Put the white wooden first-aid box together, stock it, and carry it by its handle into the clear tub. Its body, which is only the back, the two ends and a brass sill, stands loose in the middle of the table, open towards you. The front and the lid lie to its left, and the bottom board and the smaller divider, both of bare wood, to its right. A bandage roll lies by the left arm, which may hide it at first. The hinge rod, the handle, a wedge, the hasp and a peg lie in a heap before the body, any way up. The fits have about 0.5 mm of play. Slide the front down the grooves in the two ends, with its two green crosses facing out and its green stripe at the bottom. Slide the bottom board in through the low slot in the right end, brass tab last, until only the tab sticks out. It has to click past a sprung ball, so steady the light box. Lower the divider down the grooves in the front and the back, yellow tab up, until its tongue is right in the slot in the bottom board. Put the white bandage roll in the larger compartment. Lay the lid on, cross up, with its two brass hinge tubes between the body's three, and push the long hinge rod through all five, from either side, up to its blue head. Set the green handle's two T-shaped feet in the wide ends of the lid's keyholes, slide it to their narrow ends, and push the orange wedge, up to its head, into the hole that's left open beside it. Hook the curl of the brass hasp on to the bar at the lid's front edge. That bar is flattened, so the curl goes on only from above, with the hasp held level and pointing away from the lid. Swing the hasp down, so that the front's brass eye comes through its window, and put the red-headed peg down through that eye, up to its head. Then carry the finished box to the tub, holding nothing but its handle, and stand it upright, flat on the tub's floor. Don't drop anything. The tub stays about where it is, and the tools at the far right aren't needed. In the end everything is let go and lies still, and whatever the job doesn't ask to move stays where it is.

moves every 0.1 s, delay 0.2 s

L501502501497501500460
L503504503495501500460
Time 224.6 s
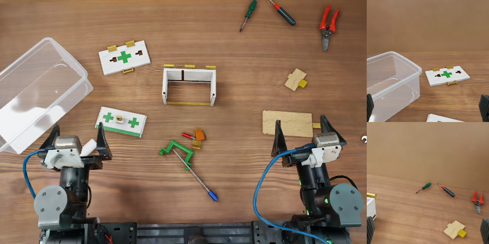C572 R567644300490501599599487510094 L444649295493507600600503507093

L505509506488503501473
L507508508485503501491
L509505510483505502495
L510505511482505502500
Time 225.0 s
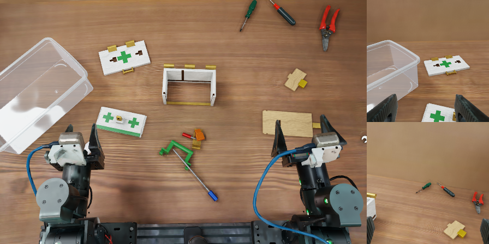C572 R567644300490501599599487510094 L445655297494521598600503505047

L510506512481505503500
L510506513481506503500
L509505513481505503500
L509505514482505503500
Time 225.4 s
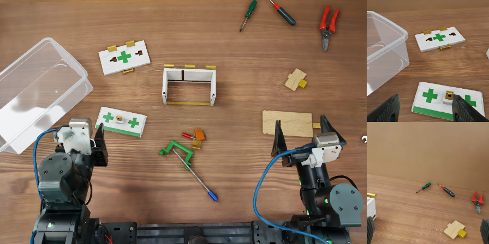C572 R567644300490501599599487510094 L448661300499546589600504499046

L510504515482506503500
L510505515482506503500
L510505516482506502500
L511505517483506502500
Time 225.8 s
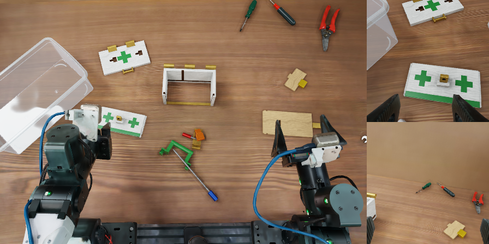C572 R567644300490501599599487510094 L450668303502569573600505493046

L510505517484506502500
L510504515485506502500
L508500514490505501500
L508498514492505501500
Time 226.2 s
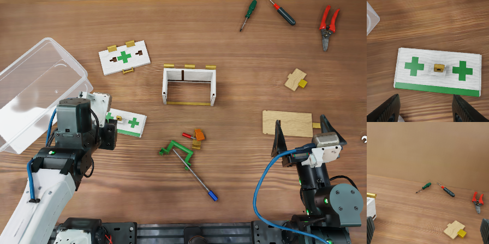C572 R567644300490501599599487510094 L453674305503585552599504487046

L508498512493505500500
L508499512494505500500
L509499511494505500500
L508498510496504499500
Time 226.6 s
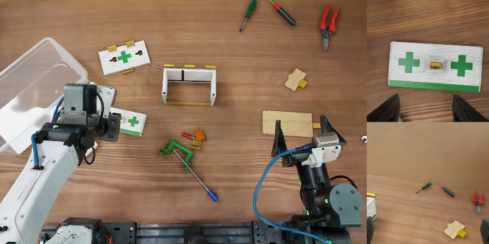C572 R567644300490501599599487510094 L453676307503591541599503485046

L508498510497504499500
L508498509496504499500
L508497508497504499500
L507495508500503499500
